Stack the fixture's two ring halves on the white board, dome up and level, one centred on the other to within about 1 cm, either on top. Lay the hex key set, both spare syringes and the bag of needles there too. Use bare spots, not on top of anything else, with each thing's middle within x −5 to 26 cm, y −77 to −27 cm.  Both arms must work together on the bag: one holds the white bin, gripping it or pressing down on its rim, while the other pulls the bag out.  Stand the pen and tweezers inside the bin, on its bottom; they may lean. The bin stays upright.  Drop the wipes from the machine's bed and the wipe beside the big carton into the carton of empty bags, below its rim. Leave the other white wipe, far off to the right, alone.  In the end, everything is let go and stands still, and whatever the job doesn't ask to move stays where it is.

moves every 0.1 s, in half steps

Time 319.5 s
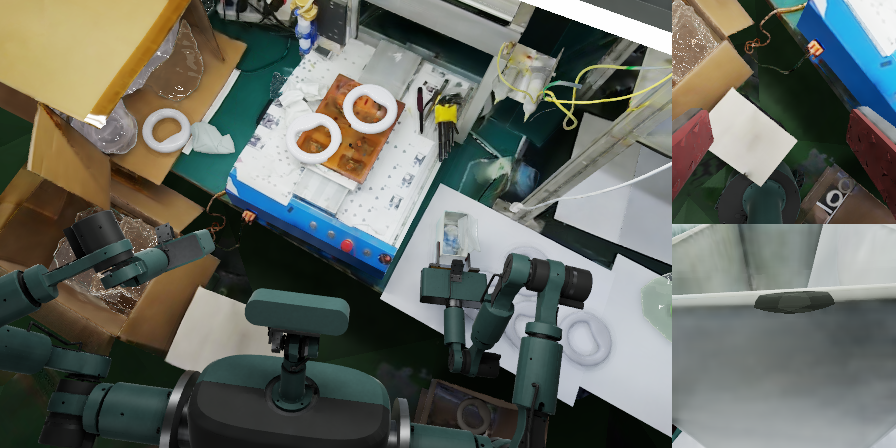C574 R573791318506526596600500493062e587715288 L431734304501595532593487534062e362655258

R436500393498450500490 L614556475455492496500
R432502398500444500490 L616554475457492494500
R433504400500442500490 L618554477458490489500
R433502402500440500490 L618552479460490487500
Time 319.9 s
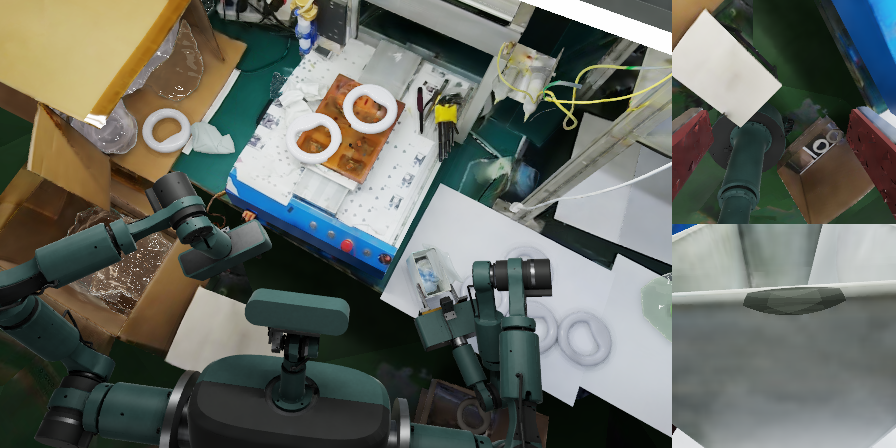C574 R559791296466526590594500535062e578730289 L457745299508600501590493543062e383659275

R440502413498448500490e465566494 L618548481462490485500
R449502422498456500490e477554493 L621546482461488483500
R459500437498464502490 L623546484463486481500
R465500448498470502490 L623544484465486480500
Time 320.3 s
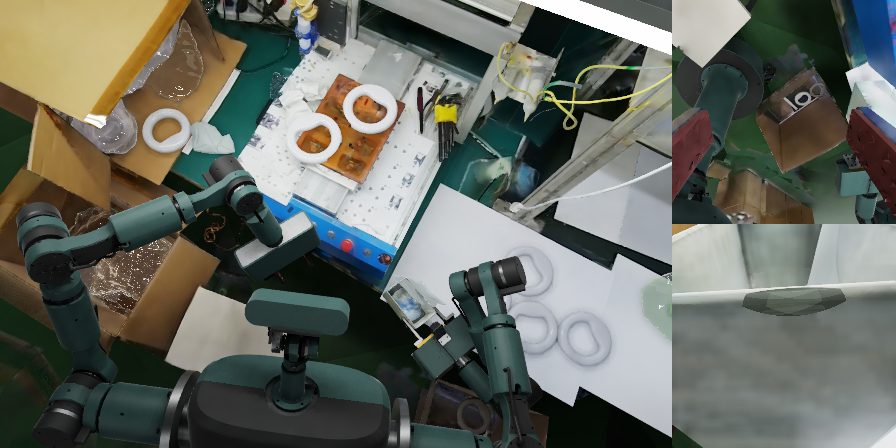C574 R549791281441527576579500561062e571741288 L480753296521595478585494552062e398670288

R475500463500478500490 L621540486465486478500
R483500476500486500490e514502502 L621540484465484478500
R493500489500494500490e533490506 L623542484465484478500
L621540484465486478500
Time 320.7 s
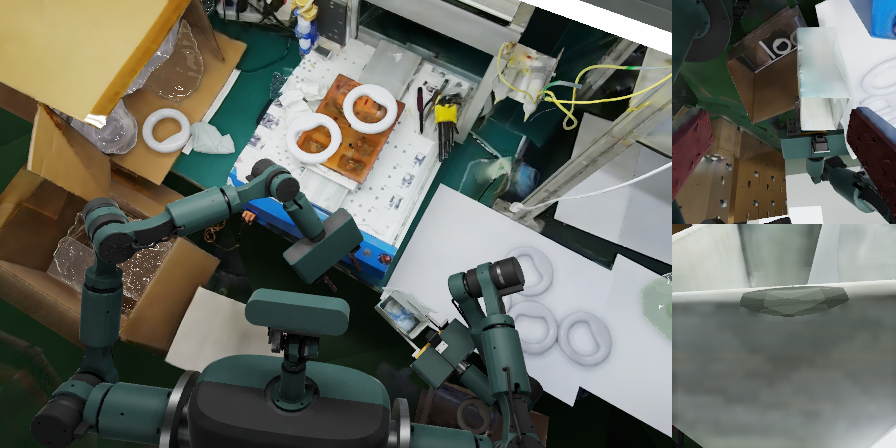C574 R545792275433527569571500570062e571742288 L511761293542580456576495565062e413691299

L605536486469488482500
L591532488474490483500
Re531486504 L567524491480494488500
Re539484505 L543516492487496492500
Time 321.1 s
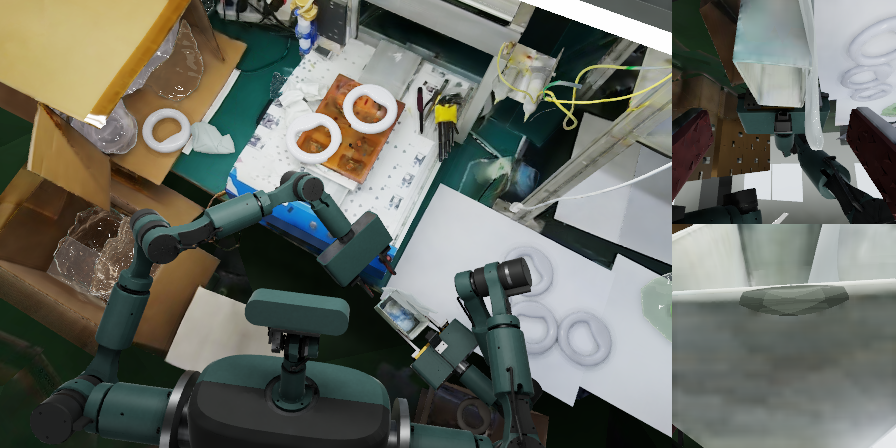C574 R545792275433528568571500570062e574741288 L528767291553566447571499570062e423708302

L522508495493498495500
L506502497
hold
hold
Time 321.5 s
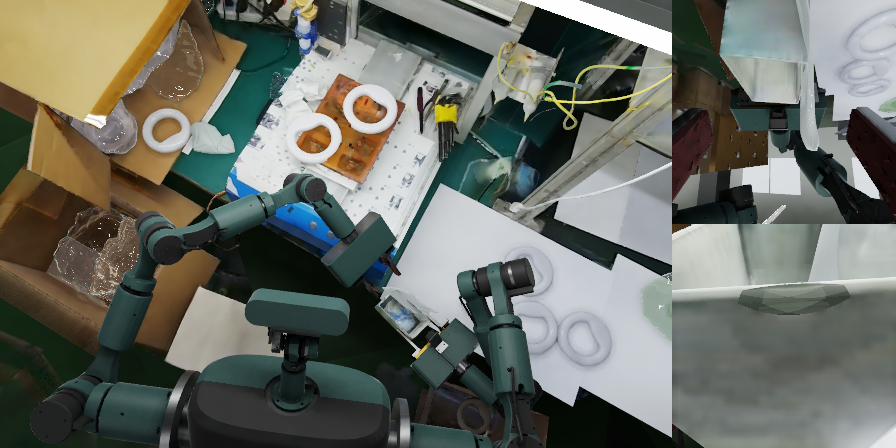C574 R545792275433527569571500570062e575741288 L530767291555564446571499571062e424710302

hold
hold
hold
hold
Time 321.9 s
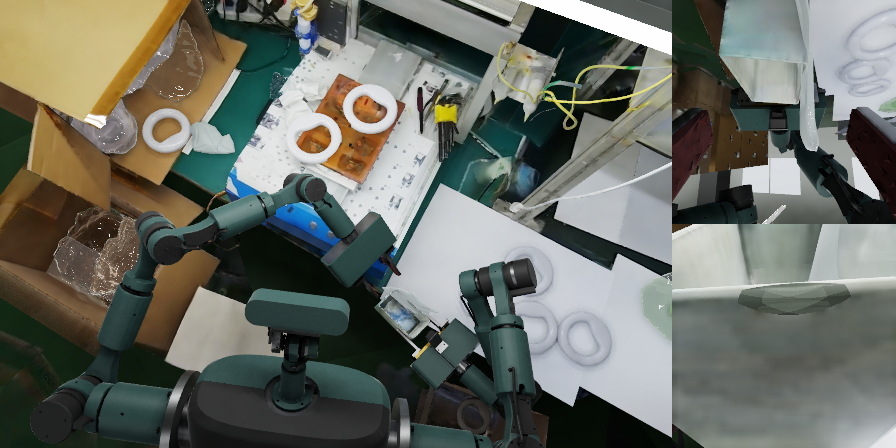C574 R545792275433527569571500570062e576741288 L530767291555564446571499571062e424710301

hold
L510506487
L523510473
L538518451500498502500
L550524435
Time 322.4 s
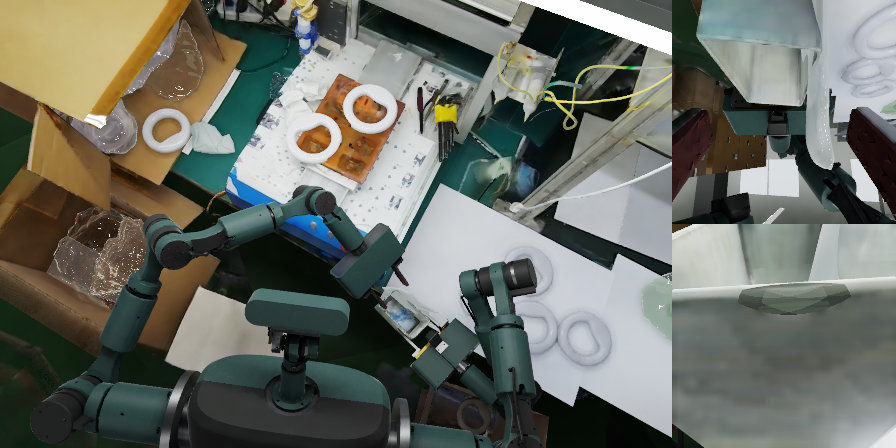C574 R545792275433527569571500570062e576740288 L535770285555564447570499571062e427711300

L543528444
L535532457
L523530473
L512526482
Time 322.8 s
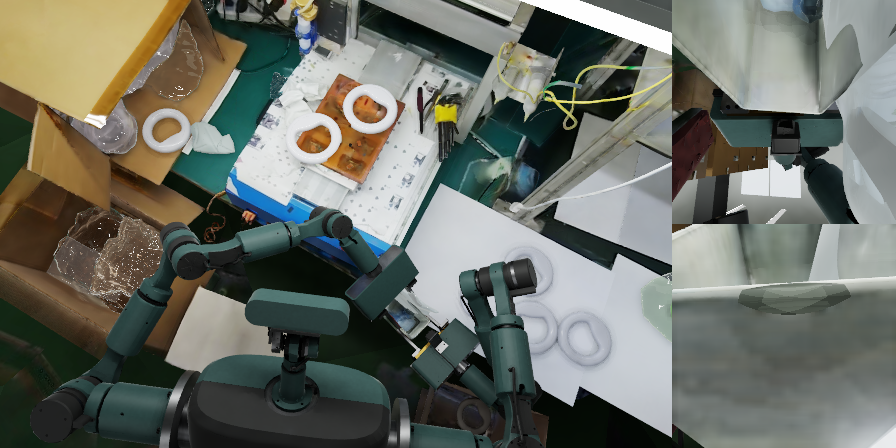C574 R545792275433527569571500570062e576740288 L543776274554564446571499571062e434714296

L505514491500500500460
L500504498500500500460
L500500500500500500472
L500500500500500500486
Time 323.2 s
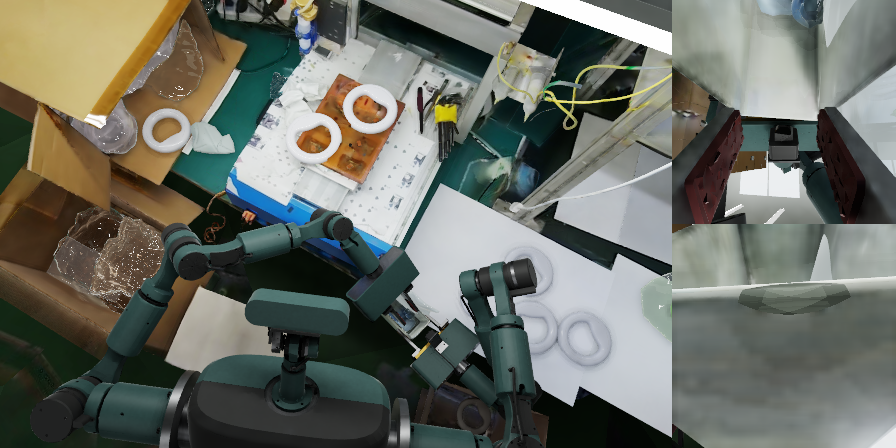C574 R545792275433527569571500570062e576740288 L543777274555564447570499571033e434715296

L500500500500500500486
L500500500500498500486
L500480500
L500460500
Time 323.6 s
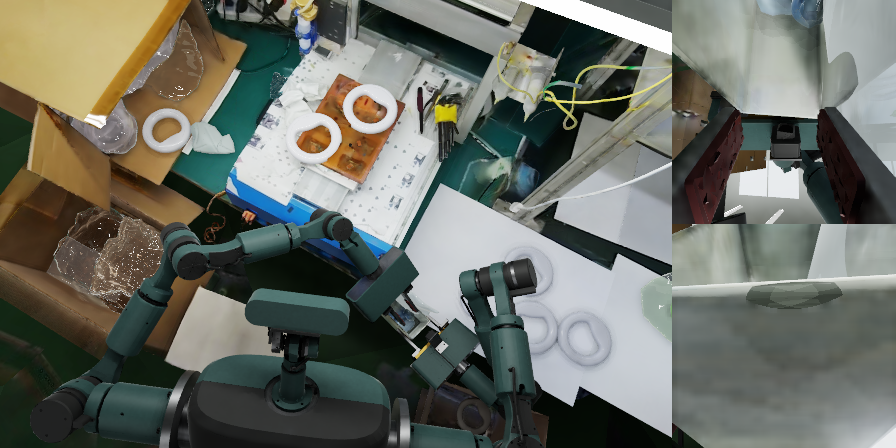C574 R545792275433527569571500570062e576740288 L543776274555565447570500571033e434713296

L500432500
L500408502
L500398502
L500398500
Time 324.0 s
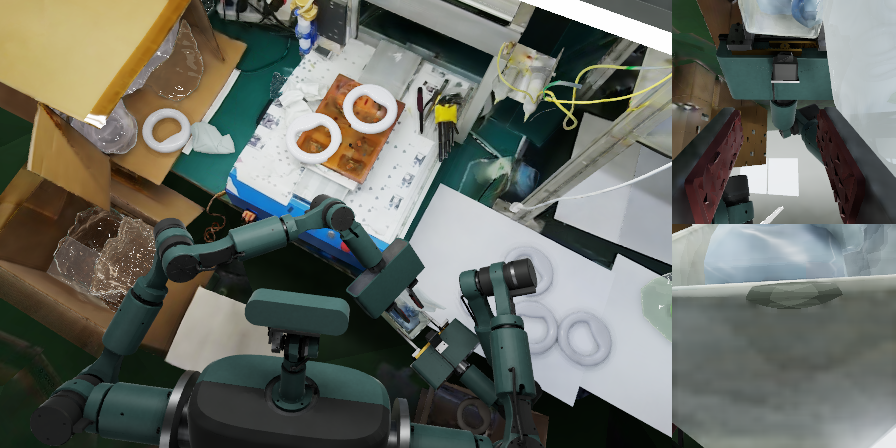C574 R545792275433527569571500570062e576740288 L543756274555565447570500572033e433705293

L500414500
L500430500
L502450500
L502464498
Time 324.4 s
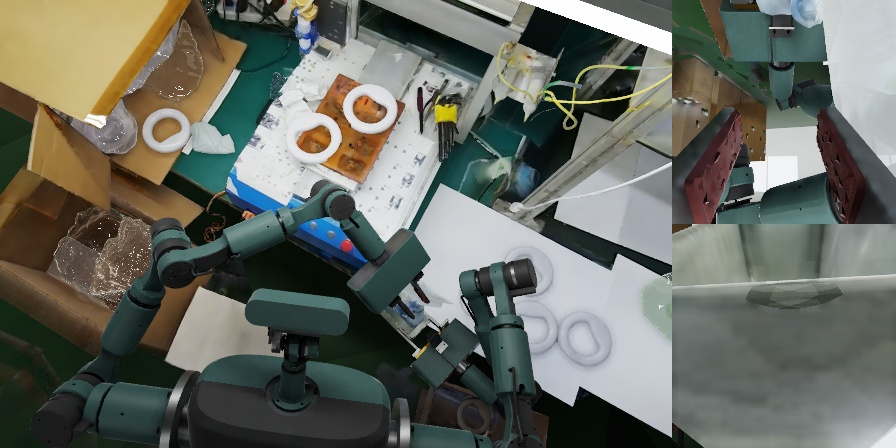C574 R545792275433527569571500570062e576740288 L543742275555565447570499572033e434699291

L500482498
hold
hold
hold
R508500513500508500490 L477506495
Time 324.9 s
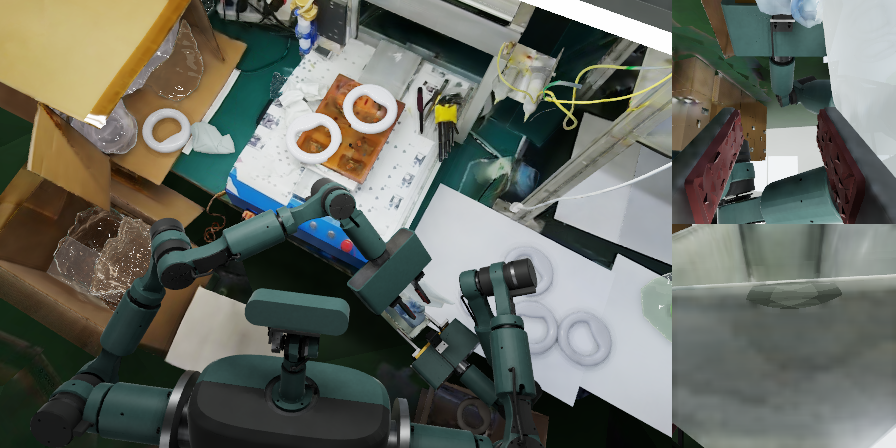C574 R545792275433527569572500569062e577740288 L542741274555564447570500571033e432697291

R518500528500516500490 L454512488
R535500552500530500490 L435522482507498493490
R547500570500542500490e571460501 L421532478513496488490
R560500587500552500490e580450496 L441540481525488479490
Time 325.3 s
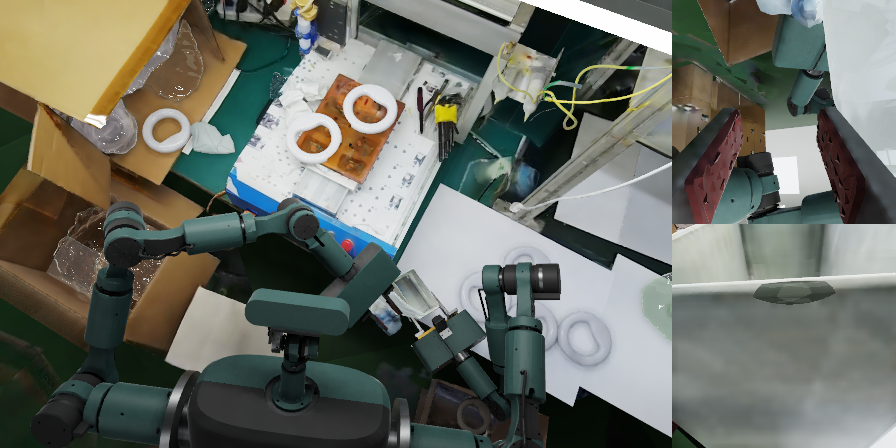C574 R552792286449527582585500553062e585735289 L530746270558564450569494572033e416690297

R569498600500560500490 L468550484538484469490
R570496602502562500490 L482546484538484469490
R572498602502562500490 L490540487534486469490
R570500602500554502490 L493534489531488474490
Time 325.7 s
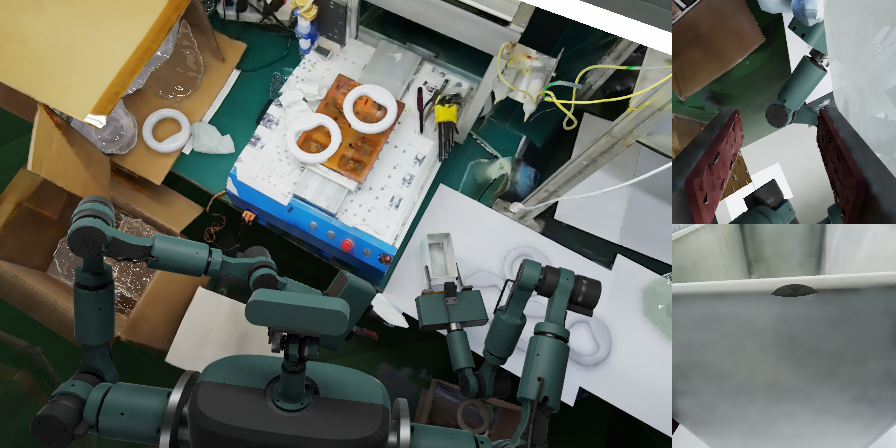C574 R569792310495527596600500505062e599723287 L525757266579558479552455572033e403687300

R564498603500548502490 L494530489524490481490
R562498605500540502490 L497520492517494488490
R558498607500532502490 L497514494511496491490
R554498608500524502490 L498506498505498495490
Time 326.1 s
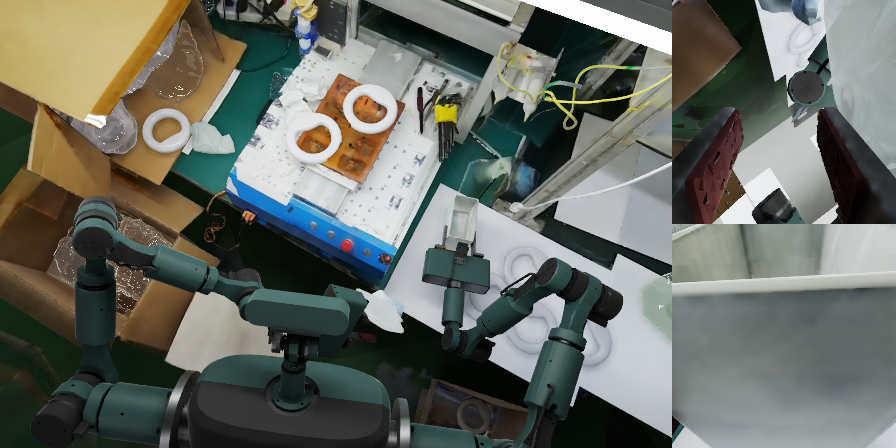C574 R582792334522528594597501477062e605714285 L524761265585552489544443569033e404688300

R550498608500518502490
R552498608500516502490
R551498610501514504490
R548500607500514502490
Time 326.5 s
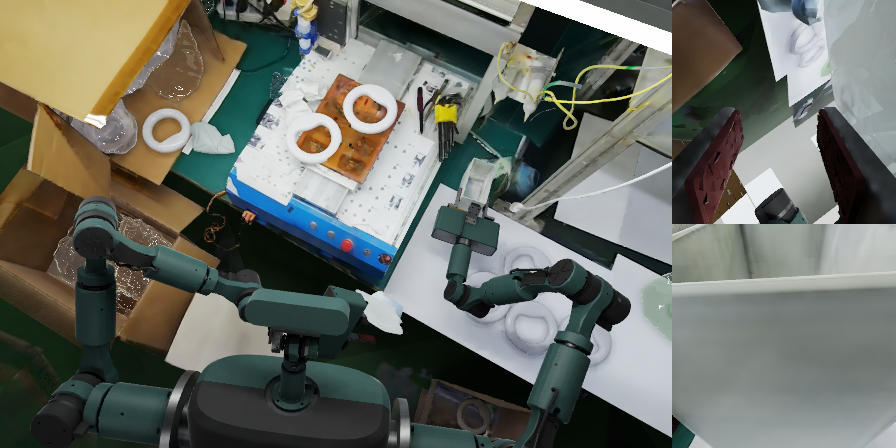C574 R593792358532528590594502466062e608711283 L524761265585552489544442569033e404688300

R548504603500514502490
R533524570500508502490e499532508
R517544538500504502490
R508546515
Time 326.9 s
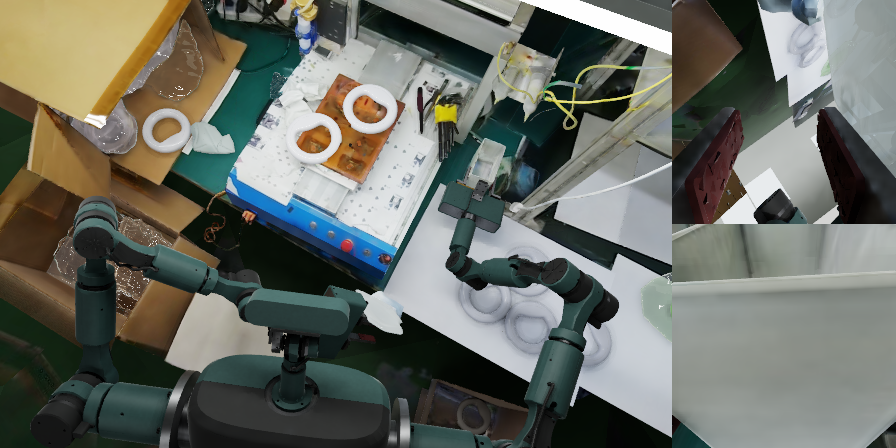C574 R600798371537529588592503460062e607716285 L524761265585552489544442569033e404688300

R502538502
R498522498
R500506500
hold
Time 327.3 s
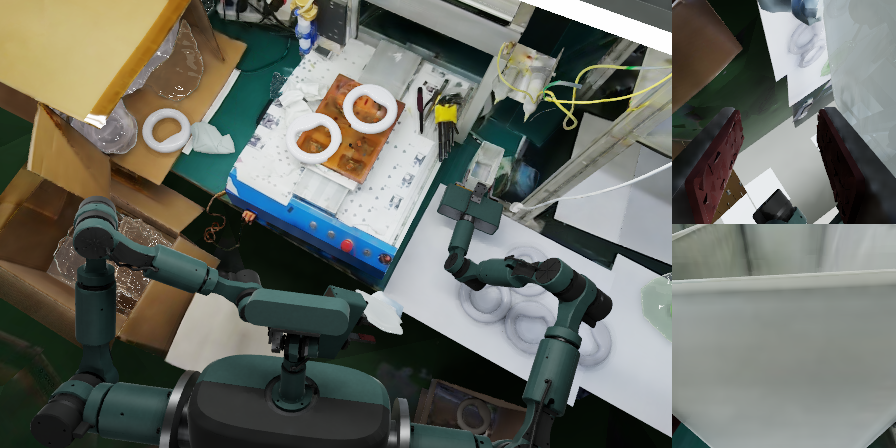C574 R600801371538528588591503460062e606720285 L524761265585552489544442569033e404688300

hold
R500500500500500500519
R500500500500500500519
R500500500500500500509
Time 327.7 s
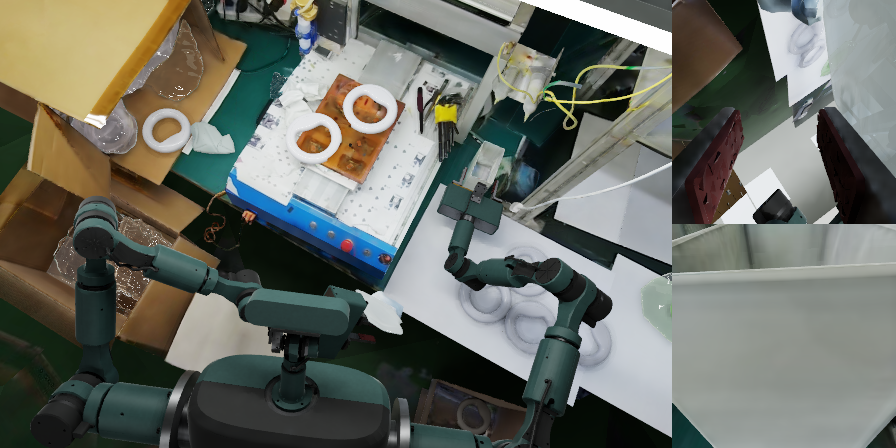C574 R600801371538528588591503460080e606720285 L524761265585552489544442569033e404688300

hold
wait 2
R491484479
R483466460
R469434448498498500500
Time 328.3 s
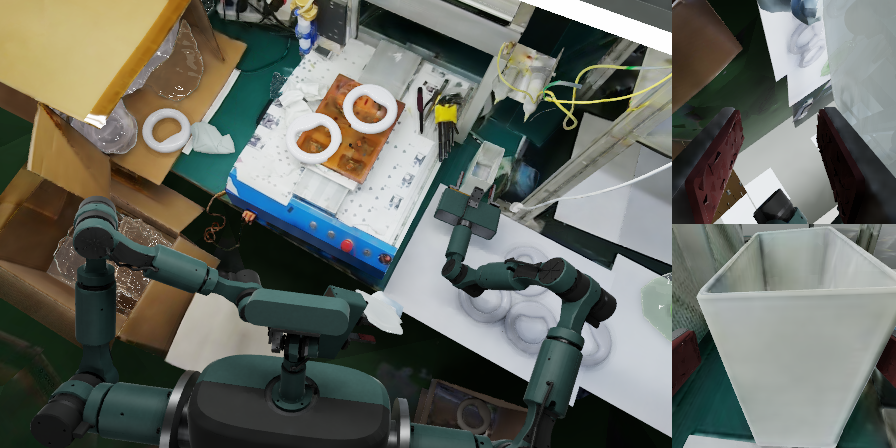C574 R596796365537529588592503461080e607714284 L524761265585552489544442569033e404688300

R459410437496496501500
R455392449494494501467
R453384464492492499467
R442386473492490501482 L511516507507500495490
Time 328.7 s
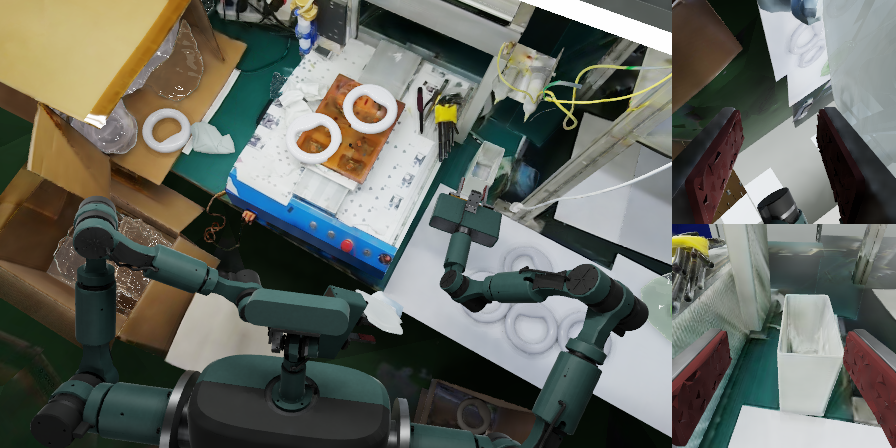C574 R586773355532533589594501466051e608695277 L525762265585551490544441568033e406689300

R431390479490490501495 L522530511513500492490
R408412490490490501500 L539556517523500487490
R391434498492490503500 L554574525532500480490
R378462508494490503500 L558586527533500478490
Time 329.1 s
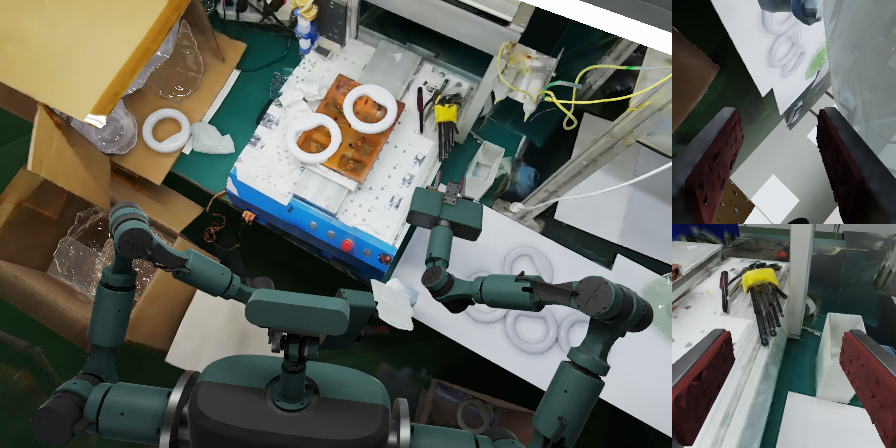C574 R565756354525540588596500472048e600681272 L534774271591541500535424554033e416702302

R371484517494490501500 L562592528535498475490
R367492519494492501500 L564594526535500475490
R367492519494492503500 L562594526535500477490
R367494517492492503500 L554588525534500479490
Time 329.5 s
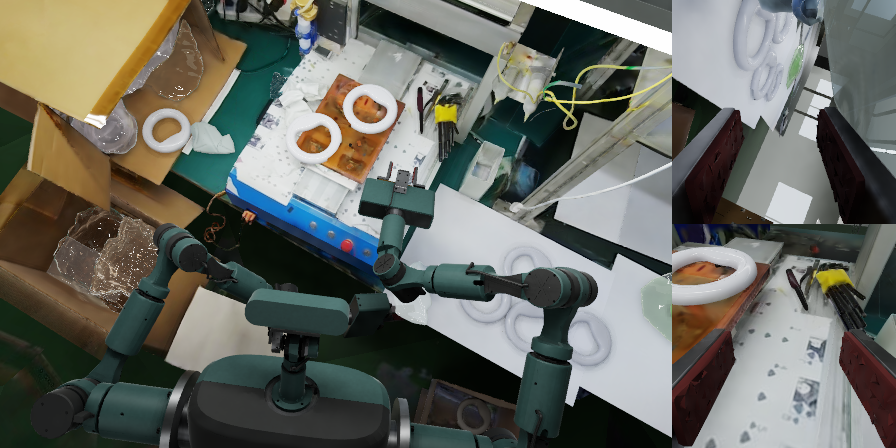C574 R541754357520544588598499478048e584681277 L547791278596525510520408533033e429725301

R367494519494492503500 L547586518530500480490
R367494519494492501500 L532576516524500483490
R371494519494492501500 L518568512519500488490
R383494515496492502500 L509552507513500492490
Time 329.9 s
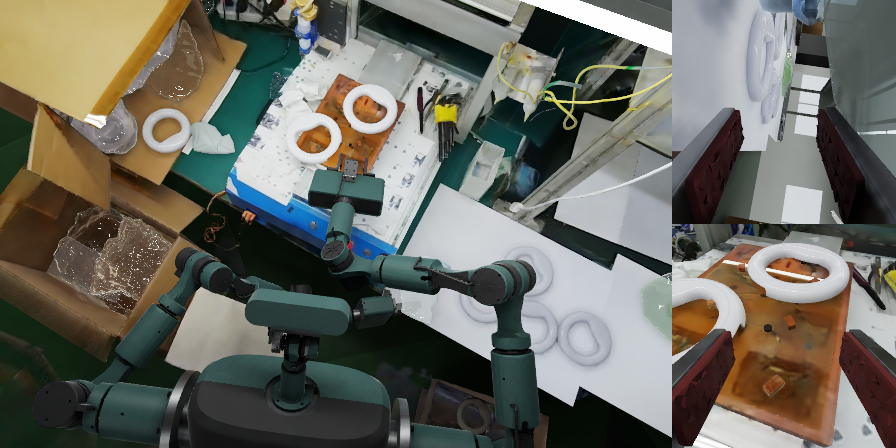C574 R509752362514548587599499484048e563686279 L554809283599509514508401513033e437747293

R399496513496494502500 L506538501507500495490
R429498509 L504518499
R450500504496498501500e456506490 L500504498
R474502501e477498491
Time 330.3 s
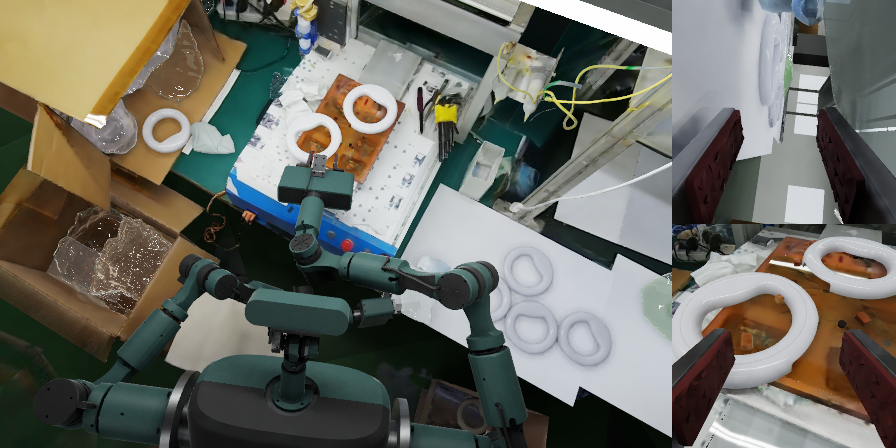C574 R495752364511551585599500487048e552690279 L555812284599507514506401510033e438751291

R494498501
hold
hold
R508506515 L500500500500500500514
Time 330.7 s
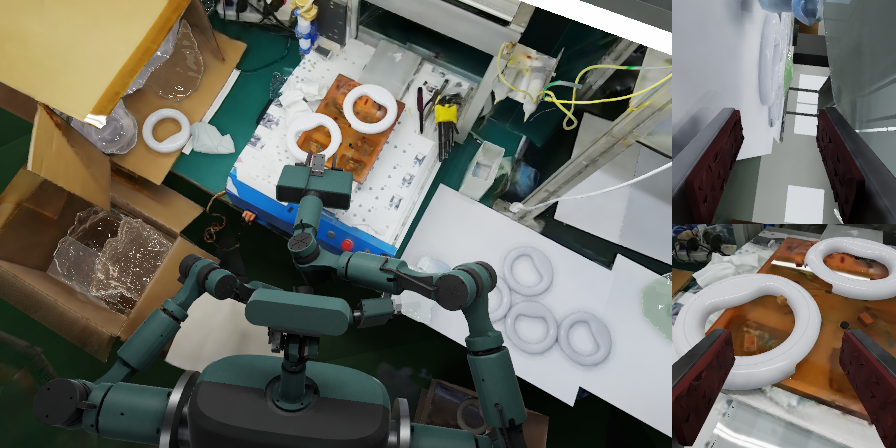C574 R495752365511551585599500487048e552691279 L555812284599507514505401510037e438751291

R516512530 L500500500500502500514
R527520549 L488500483500500500506
R535526564 L478500469
R529532555 L452492458
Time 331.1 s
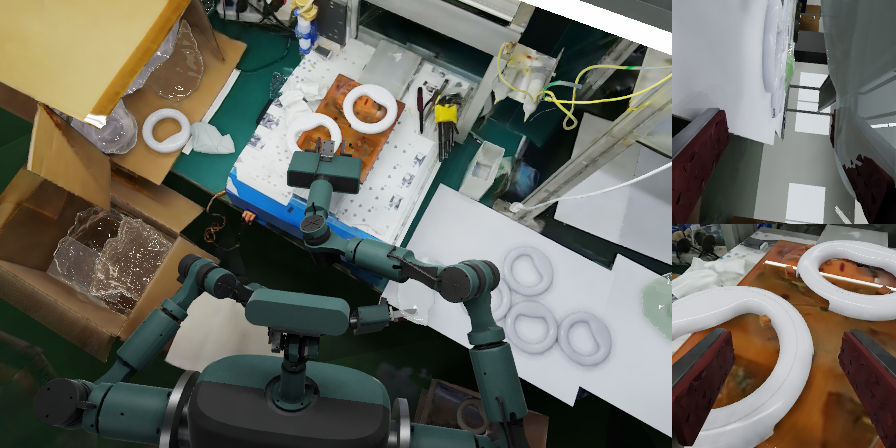C574 R501756376511551585599500487048e554695282 L551813278599507513506401510046e436751292

R519536540 L429482453
R509532525 L417474466500500500514
R504528514 L411466481500500498514
R501514506500500500461 L424470486
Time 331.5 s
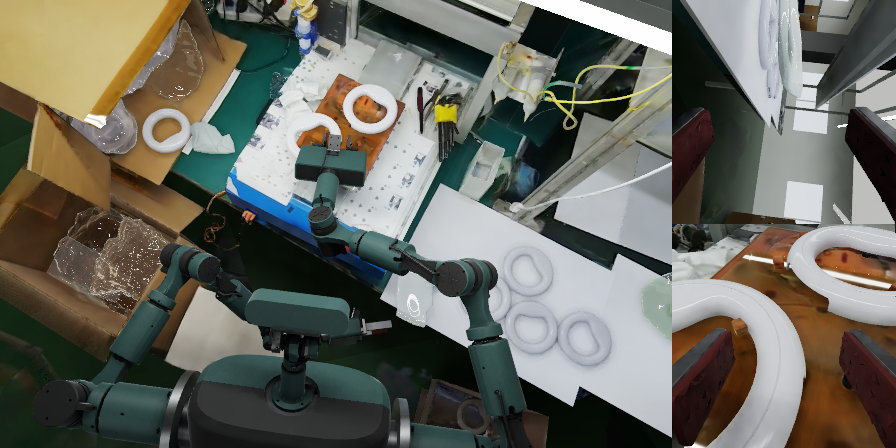C574 R503763381512551585599500487040e555701284 L533807270599507513505401511060e428748299

R500504500500500500461 L436476488
R500500500500500500477 L454482490
R500500500500500500488 L469488496
R500500500500500500488 L486494498
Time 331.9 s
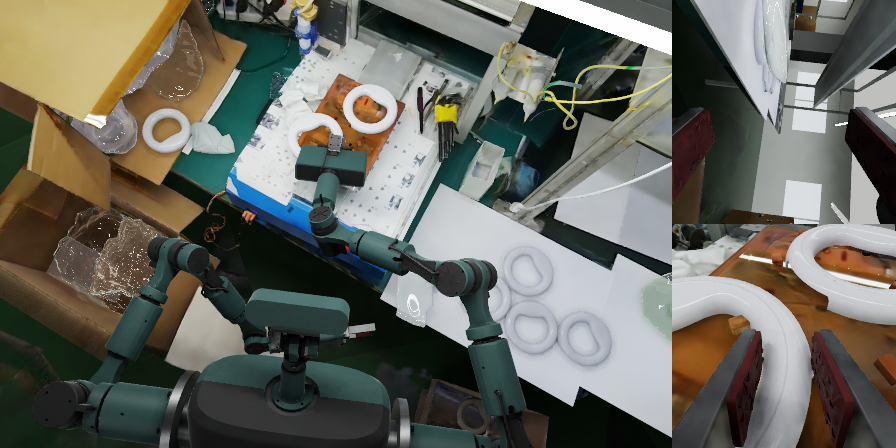C574 R503763381512551585599500487021e554701284 L524803269599506514505401511060e423747303

R500498500500500500488
hold
hold
R505480491 L477492509501496508526
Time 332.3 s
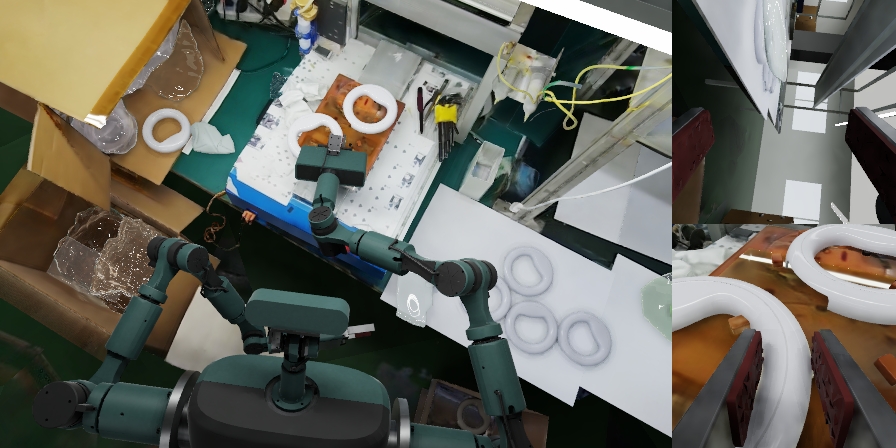C574 R503763380511551585599500487021e556700284 L523803269599508514506401510068e422745304

R508462483 L454482518504490516526
R543466470502496500490 L422470534507482525511
R579478457502494500490 L395462544509476535500
R605490456500494500490 L385456549509474537500
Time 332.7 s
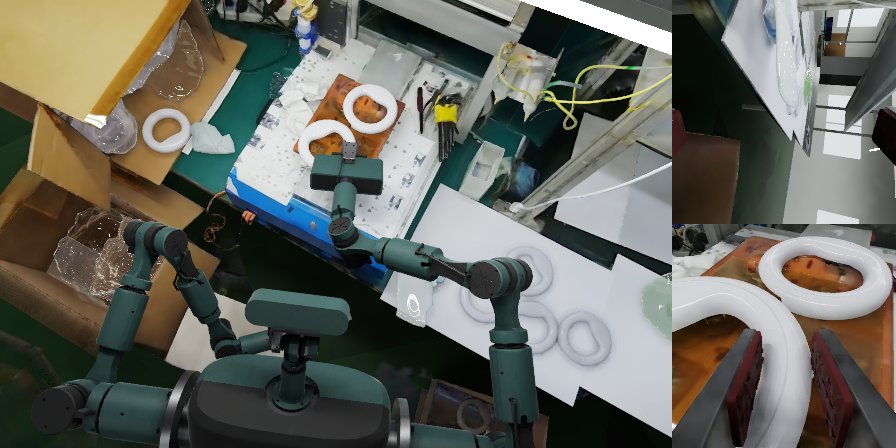C574 R514757373508551586600500491021e568690281 L504797276592528528527404507086e414731309

R615498453502492500490 L385454549509476537500
R621504452502492500490 L386454555509476539500
R619504452500494500490 L389454559511476539500
R619504452500494498490 L391454565511478539500
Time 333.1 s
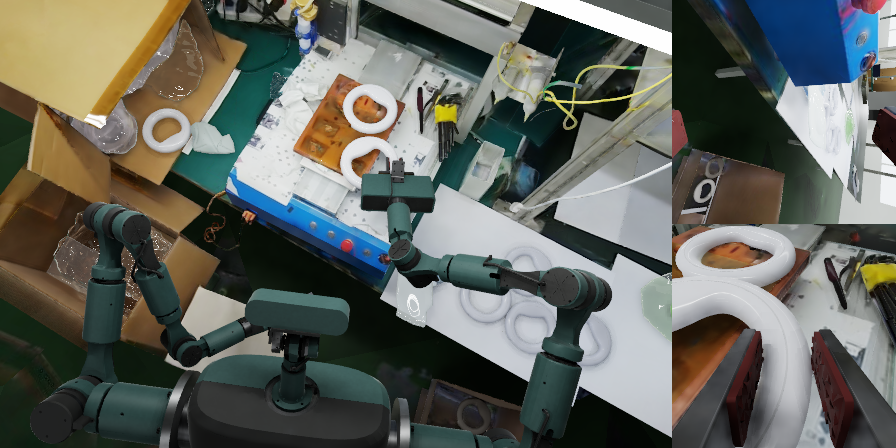C574 R539758362503550587600500496021e594682275 L479788287573550546554416507086e404706308

R617504451502494498490 L392454569511480541500
R617504451502494500490 L397450576512482543500
R617504451500492500490 L401450579512484543500e439312375
R617506451500494502490 L404448585512486543500e460328344
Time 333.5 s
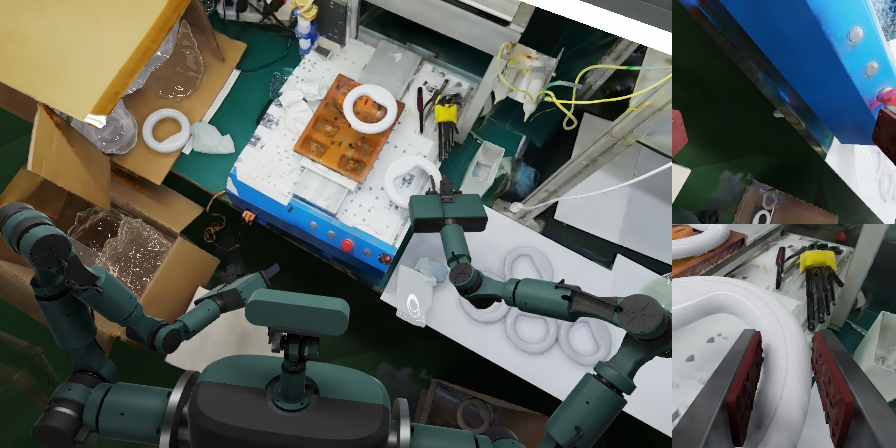C574 R564759351498549587600500502022e620682262 L456779303547567558578438510086e392671288

R619510452502494502490 L407448591512488545500
R614532461502494500490 L414448596512488545500
R611552467500496500490 L416450596510490545500e585428319
R588582482 L418448597510490545500e622464337
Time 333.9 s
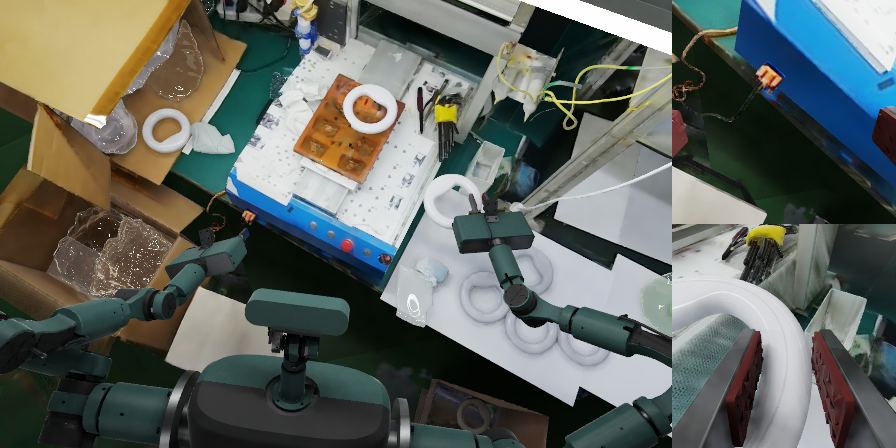C574 R587767344494548588600499507022e641691247 L437769323517574565594468513086e400651255

R566602499500498500490 L416450596510490547500
R542616515 L428460582509492541500
R525622523 L440468566506494533500
R515624522 L456478546505496524500
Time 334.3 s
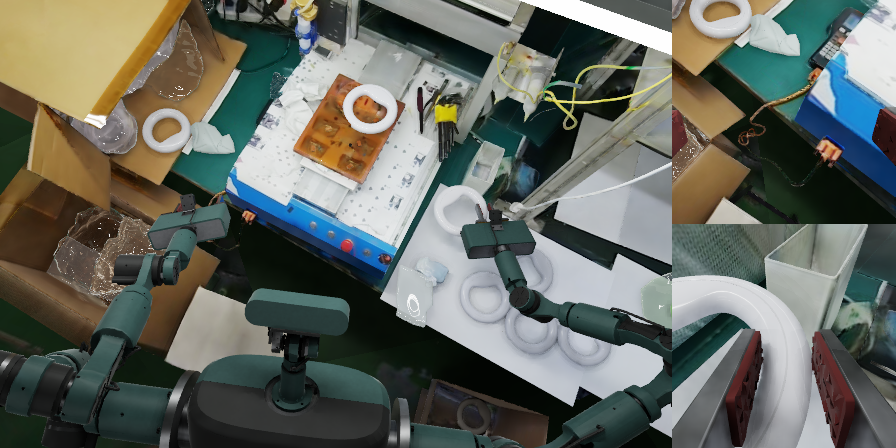C574 R596793347494549587600499508022e644707253 L423761340493572569598494517086e421654241

R511620525 L470484532504498516500
R508604517 L486494514501500508500
R503588510
R501562504
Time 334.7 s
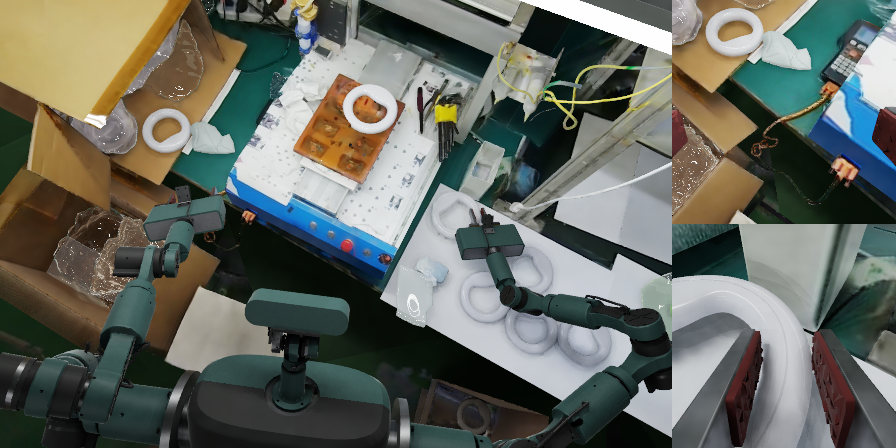C574 R598814350494549587600499508022e641720262 L420760343489570570598498517086e424656241

R498546500
R500522500
R500506500
hold
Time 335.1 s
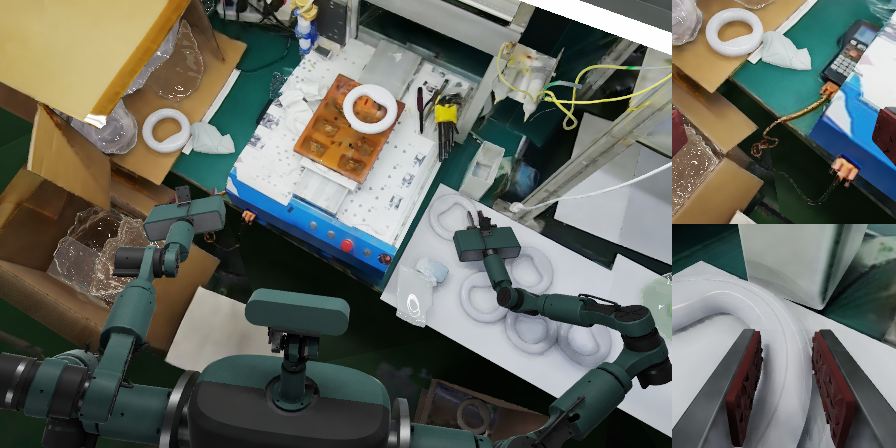C574 R598818350494549587600499507022e640724263 L420760343489570570598499517086e424656241

hold
R500498500500500500514 L493510525498492498500
R500498500500500500514 L486520548494484497500
R501476494500500500506 L478536578491474495500
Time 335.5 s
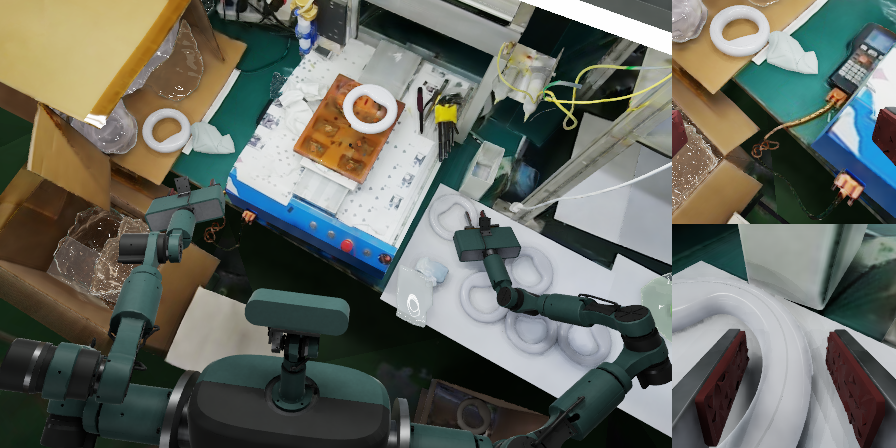C574 R598817350493549587600499508035e640723263 L418762351484572567597498526086e428660249

R500454486 L469548601489466493500
R494418483502500500512 L468558607487466494500e524566624
R488390481504500501512 L472560609487466494500e506574626
R480382486 L475570604487472496500
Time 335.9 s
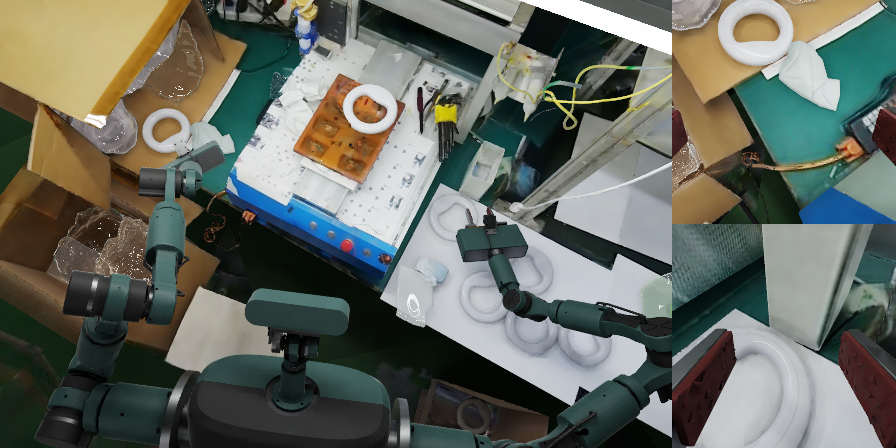C574 R595798347493547588600499508047e644711256 L412773375472579555586495550087e434675273

R474380487504500501500 L486572607491476495500
R468378488506500501500 L496586595491480495500
R468380490506500501500 L504590590492486497500
R454384504504502501500 L508586574494492499500
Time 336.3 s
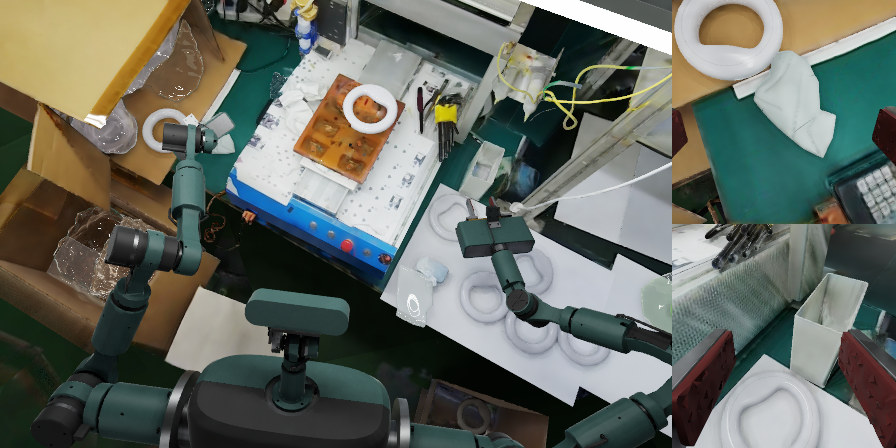C574 R588772345493544590600499508047e643697249 L412789396468582548579495561087e433699294

R442392516504504501500 L512578559
R424416536502504502500 L511560539
R412436552498506502500 L509542525
R401462563496506501500 L504520512
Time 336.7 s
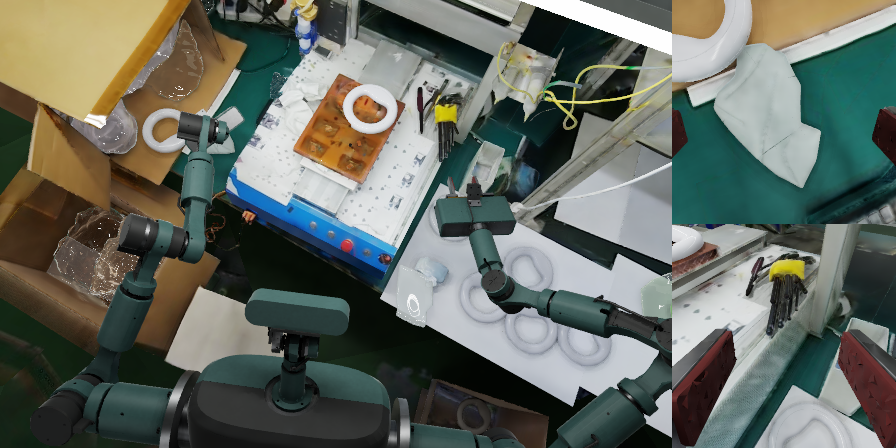C574 R572756354496544590600501504047e629686258 L415800404469583546578495562087e430714302

R402482571496506499500 L500506502
R399490574496506499500
R399494574496508501500
R403496573494508501500
